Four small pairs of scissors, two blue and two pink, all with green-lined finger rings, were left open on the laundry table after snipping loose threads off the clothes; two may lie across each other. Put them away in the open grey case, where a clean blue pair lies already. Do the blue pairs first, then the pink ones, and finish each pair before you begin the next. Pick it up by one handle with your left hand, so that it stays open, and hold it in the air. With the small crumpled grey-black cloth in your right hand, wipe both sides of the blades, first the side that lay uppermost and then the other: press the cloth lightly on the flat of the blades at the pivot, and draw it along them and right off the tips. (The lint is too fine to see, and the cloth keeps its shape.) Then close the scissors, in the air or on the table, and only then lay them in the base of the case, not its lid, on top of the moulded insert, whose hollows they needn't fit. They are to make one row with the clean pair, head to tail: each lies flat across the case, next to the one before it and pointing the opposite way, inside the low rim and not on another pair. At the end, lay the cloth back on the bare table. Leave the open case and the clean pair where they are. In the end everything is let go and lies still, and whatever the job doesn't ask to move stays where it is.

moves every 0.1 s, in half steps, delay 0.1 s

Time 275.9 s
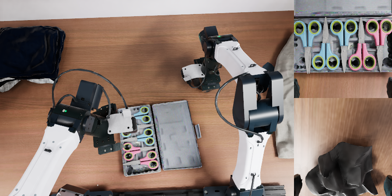C569 R556718351500600498486502599084 L480688295545589506514500401090

R490368515494500543507
R485382516489496550507
R477436510493492538500
R474482510500490526500
R476500501500492516500
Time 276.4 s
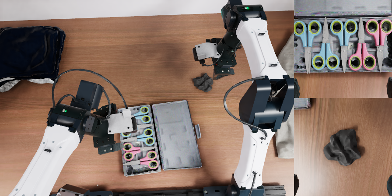C569 R557695354479597492489506599090 L480688295545589506514500401090

R480498500500492510500
R484496500501494508500
R486498499501494506500
R488498499501494506500
R493498499
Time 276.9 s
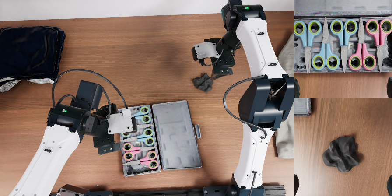C569 R555695354476597491487505599090 L480688295545589506514500401090

R496498499
hold
hold
hold
hold
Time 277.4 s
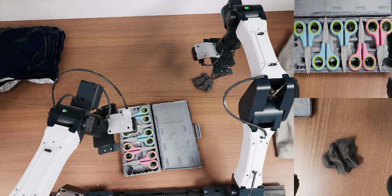C569 R555694354474596491485505599090 L480688295545589506514500401090

hold
hold
hold
hold
hold
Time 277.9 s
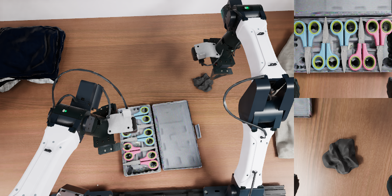C569 R555695354474596491485505599090 L480688295545589506514500401090

hold
hold
hold
hold
hold
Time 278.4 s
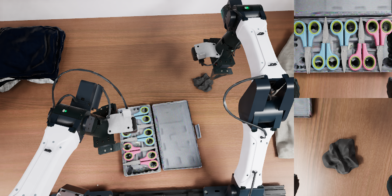C569 R555695354474596491485505599090 L480688295545589506514500401090

done
